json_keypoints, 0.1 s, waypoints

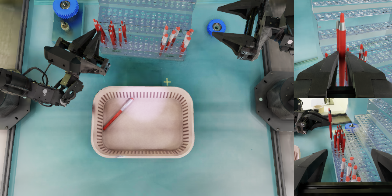R 144 -181 269, 27 96 -12, 96 -27 0, 63. L 159 137 174, 91 -42 -2, -42 -91 0, 9. Camera -161 6 793, 21 -2 -98, 0 -100 2
{"right": {"points": [112.2, -296.0, 283.9, 104.3, -170.1, 269.3, 184.3, -192.4, 269.6]}, "left": {"points": [50.1, 188.1, 175.9, 152.7, 124.3, 173.9, 164.8, 150.2, 173.8]}}

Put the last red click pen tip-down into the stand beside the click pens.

{"right": {"points": [111.7, -295.8, 284.0, 103.2, -169.8, 269.4, 183.9, -192.3, 269.6]}, "left": {"points": [56.6, 190.2, 172.7, 161.0, 130.3, 170.9, 169.5, 148.5, 170.9]}}
